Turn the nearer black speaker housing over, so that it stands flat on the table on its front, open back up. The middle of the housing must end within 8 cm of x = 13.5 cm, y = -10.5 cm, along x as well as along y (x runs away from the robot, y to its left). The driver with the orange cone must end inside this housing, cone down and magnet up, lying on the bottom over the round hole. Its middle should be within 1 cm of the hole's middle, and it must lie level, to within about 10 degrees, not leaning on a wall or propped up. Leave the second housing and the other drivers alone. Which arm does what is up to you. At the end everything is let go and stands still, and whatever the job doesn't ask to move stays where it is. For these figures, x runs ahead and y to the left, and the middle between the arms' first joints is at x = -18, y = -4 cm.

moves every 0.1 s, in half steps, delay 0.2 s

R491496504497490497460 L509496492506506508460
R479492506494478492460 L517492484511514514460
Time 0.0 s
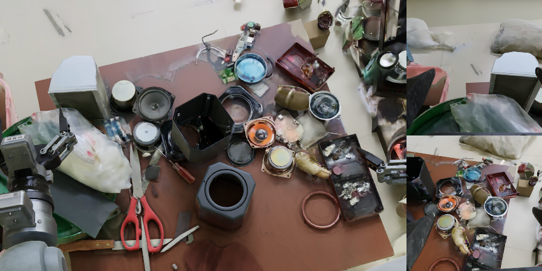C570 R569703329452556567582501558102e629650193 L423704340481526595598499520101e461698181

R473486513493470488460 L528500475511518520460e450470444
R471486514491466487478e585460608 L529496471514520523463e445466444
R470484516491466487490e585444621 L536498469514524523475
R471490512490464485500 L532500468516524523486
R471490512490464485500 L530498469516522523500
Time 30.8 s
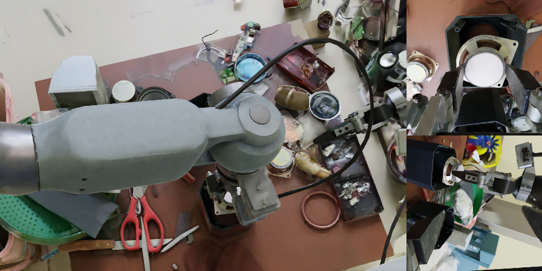C570 R540699321411531468481408466084e637604300 L510726307501600500406501466044e427621285

L497546497
L498538499
L499540502
L497540497
L499532498
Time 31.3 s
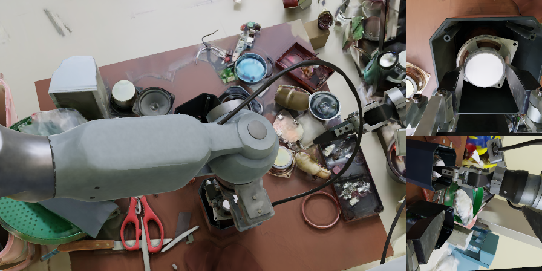C570 R540699321411531468481408466084e637604300 L509739307500600500406501466044e429628286

L500520500e500526494
L498516499e498528493
L500514500
L500514500
L500516500
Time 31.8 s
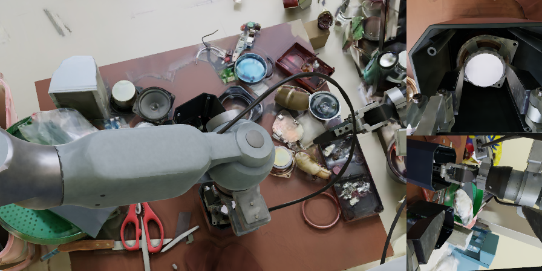C570 R540699321411531468481408466084e637604300 L509745306500600500406500466044e429634285

L500516500
L500516500
L500512500e500524494
L498506499499500502514e498520493
L502500499498498499505
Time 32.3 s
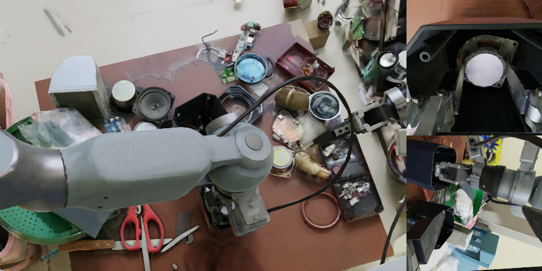C570 R540699321411531468481408466084e637604300 L509749307500600500406500466044e430636284

hold
hold
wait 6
L500474500
L500446500
L503414505
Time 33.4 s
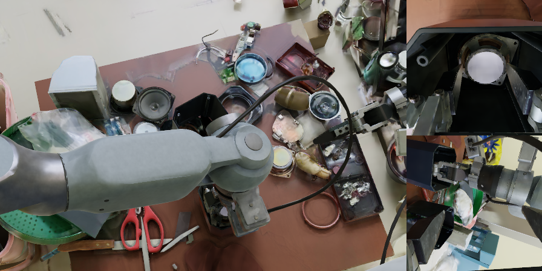C570 R540699321411531468481408466084e637604300 L509749306500600499406500465047e429637284

L501400502
L496394501506502495500
L488396497507502492500
L479418492505502489523e449432475
L478438491506502487523e449436468
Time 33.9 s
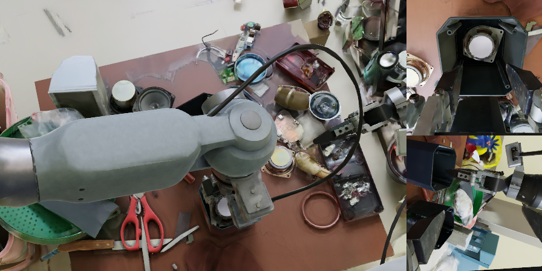C570 R540699321411531468481408466084e637604300 L508727306502600500406502465047e423627283

L481470494504502495516
L493494494500502500505
L500502494
L499502496
hold
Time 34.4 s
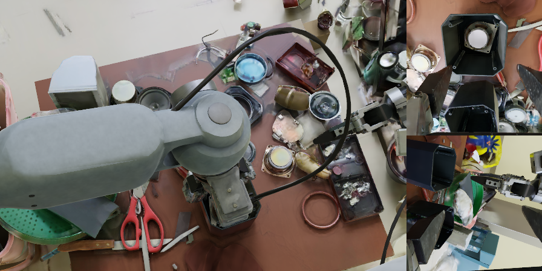C570 R540699321411531468481408466084e637604300 L505716305508600503407509466069e415618278

hold
hold
hold
hold
hold
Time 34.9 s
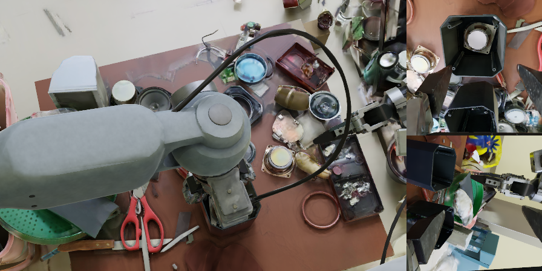C570 R540699321411531468481408466084e637604300 L505716305508600503406509466069e415618278

hold
hold
hold
hold
hold
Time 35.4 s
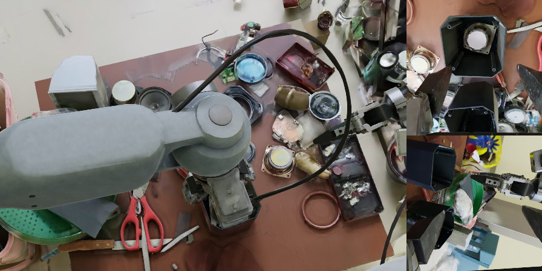C570 R540699321411531468481408466084e637604300 L505716305508600503406509466069e415617278

hold
hold
hold
hold
hold
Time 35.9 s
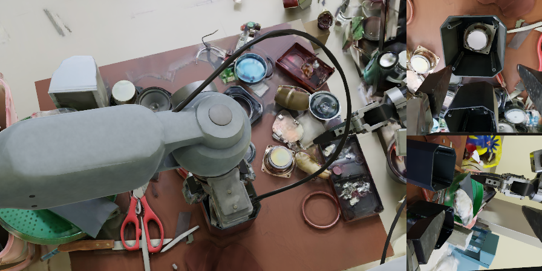C570 R540699321411531468481408466084e637604300 L505716305508600503406509466069e415617278

done
